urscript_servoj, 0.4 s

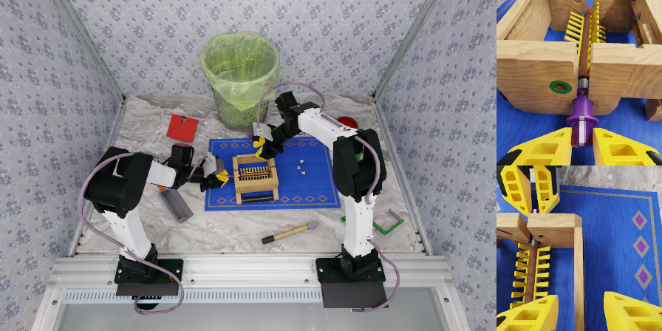R joints 21 122 96 -48 -41 -68, 387 -32 104, -6 69 -72, 100 10 2, 31. L joints -15 109 40 20 55 44, 315 86 34, 16 -88 -45, -98 -18 1, 13. Camera -112 -2 853, 50 0 -87, 0 -100 -1
servoj([0.3725, 2.1336, 1.6719, -0.8372, -0.7219, -1.1921]) # right
rq_move(169) # right
servoj([-0.2538, 1.9089, 0.6943, 0.3416, 0.9528, 0.7625]) # left
rq_move(220) # left

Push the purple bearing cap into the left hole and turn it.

servoj([0.3730, 2.1565, 1.6707, -0.8263, -0.7575, -1.1910]) # right
rq_move(171) # right
rq_move(255) # left
